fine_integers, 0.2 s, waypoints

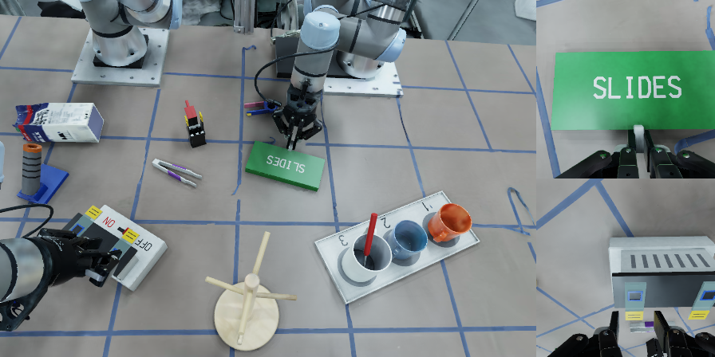R 670 -238 150, -43 25 -87, -51 -86 0, 41. L 338 133 36, 24 -7 -97, -29 -96 0, 11. Camera 881 -1 772, -51 8 -86, 2 100 8
67026,-23811,15021,-28044,7784,7530,4080,33774,13255,3559,30459,-4468,3918,1070

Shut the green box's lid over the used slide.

67009,-23812,15002,-28046,7784,7525,4045,33740,13274,3245,30403,-4465,4274,0
